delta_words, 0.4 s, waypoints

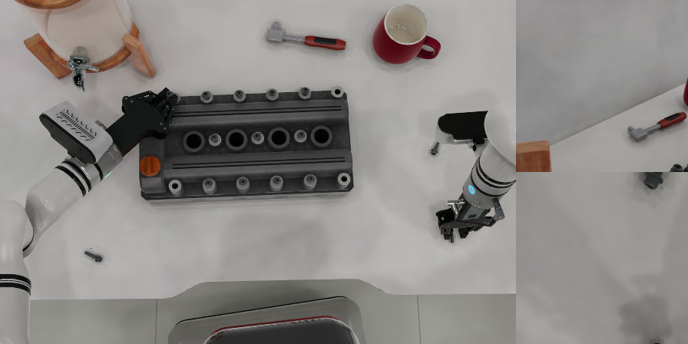R 343 946 85, 2 94 -34, 100 0 8, 22. L -150 860 298, 56 40 72, 79 0 -62, 12. Camera 972, 0 98 20, 100 0 0

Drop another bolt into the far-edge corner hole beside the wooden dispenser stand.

R left 1 down 9 away 6 tipaway 0 open 1 L right 1 down 4 away 1 tipaway 0 close 12
